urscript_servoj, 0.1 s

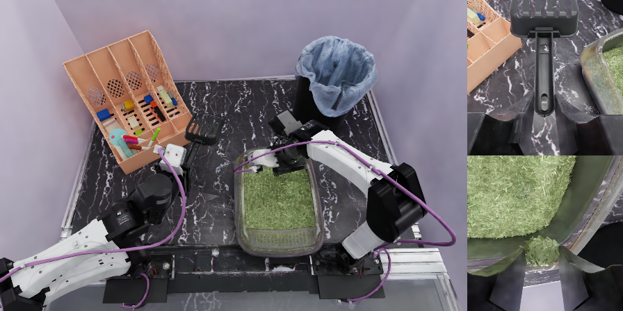R joints 33 89 68 -53 1 -71, 291 -163 121, 24 12 -96, 94 23 27, 39. L joints -56 38 34 -15 -36 -11, 218 150 221, 91 -30 -27, -32 -95 -2, 21. Camera -182 6 952, 51 1 -86, -1 -100 -2
servoj([0.5820, 1.5532, 1.1894, -0.9292, 0.0188, -1.2429]) # right
rq_move(143) # right
servoj([-0.9712, 0.6602, 0.5852, -0.2617, -0.6276, -0.1921]) # left
rq_move(193) # left

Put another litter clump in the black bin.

servoj([0.5226, 1.4972, 1.4033, -1.1451, -0.0247, -1.1909]) # right
rq_move(255) # right
rq_move(255) # left
